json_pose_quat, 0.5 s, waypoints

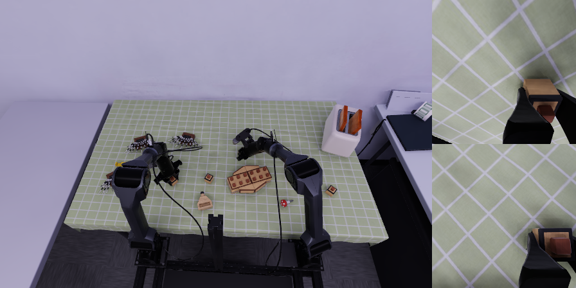R 452 -71 15, 37 35 -86, 69 -72 0, 31. L 291 258 17, -13 -13 -98, 74 -68 0, 31. Camera -195 18 1016, 57 4 -82, 3 -100 -2
{"right": {"position": [0.452, -0.071, 0.015], "rotation": [0.099, -0.896, -0.358, -0.245], "gripper": 0.031}, "left": {"position": [0.291, 0.258, 0.017], "rotation": [0.034, 0.912, 0.400, -0.083], "gripper": 0.031}}

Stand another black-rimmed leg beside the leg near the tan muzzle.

{"right": {"position": [0.450, -0.075, 0.019], "rotation": [0.099, -0.895, -0.359, -0.245], "gripper": 0.044}, "left": {"position": [0.293, 0.251, 0.036], "rotation": [0.035, 0.909, 0.408, -0.082], "gripper": 0.000}}
